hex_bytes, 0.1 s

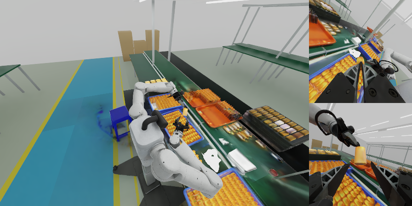R 278 747 633, 43 -13 89, 87 -21 -45, 65. L 296 689 720, 52 40 -75, -47 -59 -65, 5. Camera 1024, 0 67 75, 100 0 0

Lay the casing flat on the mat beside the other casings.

7FD8018118008008005047EF81680F800800800FFF
